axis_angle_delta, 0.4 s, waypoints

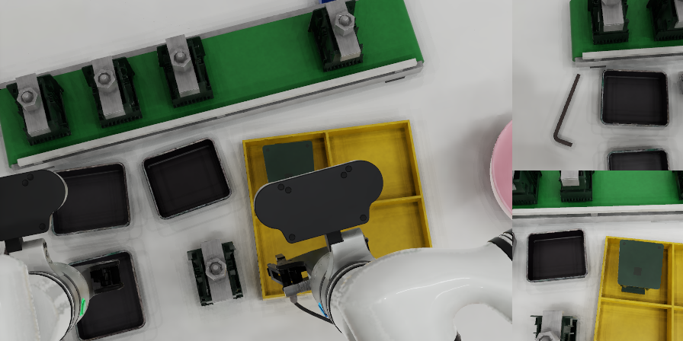R 268 -49 122, 31 2 -95, 8 -100 0, 61. L 301 180 118, 24 -1 -97, -4 -100 0, 24. Camera 166 35 950, 23 -5 -97, -22 -97 0

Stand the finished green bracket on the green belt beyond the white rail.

right position: -1.1 4.7 -0.7; rotation: 0.09 0.24 -0.97 2.0; gripper: 6.2
left position: 0.2 2.7 0.0; rotation: -0.02 -0.01 -1.00 7.9; gripper: 2.4
